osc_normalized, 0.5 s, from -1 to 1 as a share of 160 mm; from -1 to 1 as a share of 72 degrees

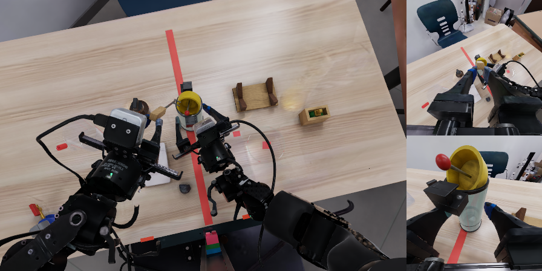R 356 -4 77, 94 26 -21, 27 -96 1, 60. L 296 65 275, 72 -48 -49, -55 -83 1, 12. Camera 148 15 779, 21 -5 -98, -21 -98 1

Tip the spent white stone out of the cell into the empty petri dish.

[0.015, 0.000, -0.019, -0.005, 0.010, 0.003, 0.58, -0.101, 0.069, -0.224, -0.116, -0.147, 0.058, 1.00]
